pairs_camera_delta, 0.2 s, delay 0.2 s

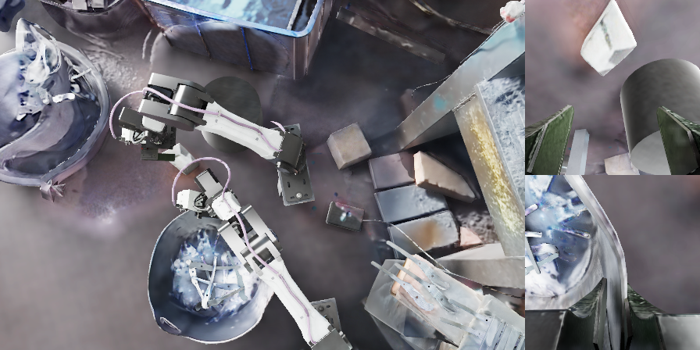R -148 120 1418, -38 23 90, 7 -96 27, 14. L -291 -100 1392, -18 17 97, 1 -99 17, 87. Camera 1571, 0 -19 -98

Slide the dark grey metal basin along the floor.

R: position x=-17 y=-70 z=-4 rotation rx=+7.3 ry=-4.5 rz=+0.5 grip=-14
